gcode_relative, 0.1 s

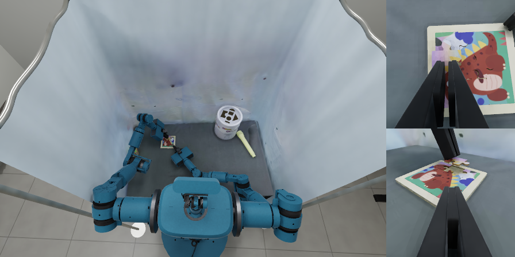R 512 173 20, 76 59 -28, 62 -79 1, 0. L 595 241 36, 1 -47 -88, -100 -2 0, 3. Camera -124 6 1382, 51 2 -86, 4 -100 0

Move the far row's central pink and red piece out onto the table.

T2 G91 G1 X0.0 Y0.6 Z0.1 A0.3 B0.3 C-0.1 S0.0
